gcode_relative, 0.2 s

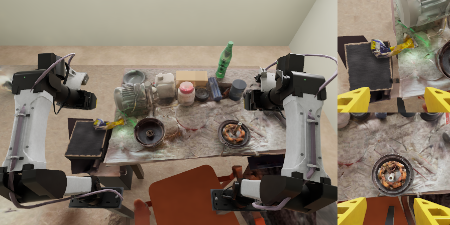R 275 -326 291, 44 2 -90, -1 -100 -2, 48. L 281 309 284, 41 -6 -91, -8 -100 3, 54. Camera -128 -23 835, 56 2 -83, 2 -100 -1

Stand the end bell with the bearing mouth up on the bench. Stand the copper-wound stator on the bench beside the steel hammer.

T1 G91 G1 X1.1 Y2.2 Z-18.1 A0.2 B2.1 C-0.8 S42.2
T2 G91 G1 X-0.8 Y-13.6 Z-9.2 A0.1 B0.3 C-1.2 S52.6
